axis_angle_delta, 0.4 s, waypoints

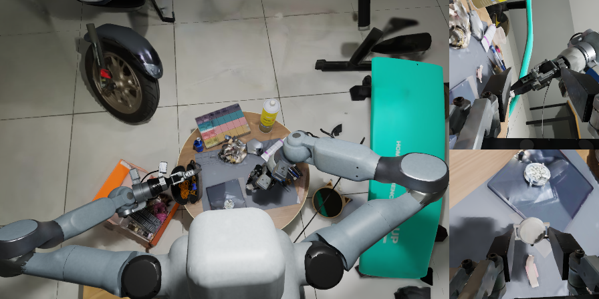R 292 -107 90, -19 48 -86, 57 77 30, 34. L 345 92 174, 31 -95 -8, -20 -15 97, 48. Camera 27 14 1258, 34 -2 -94, -8 -100 0

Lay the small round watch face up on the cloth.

right position: 2.9 3.8 3.4; rotation: 0.69 0.43 -0.58 28.6; gripper: 2.8
left position: 0.5 -3.5 0.2; rotation: -0.88 0.42 -0.22 7.6; gripper: 4.7
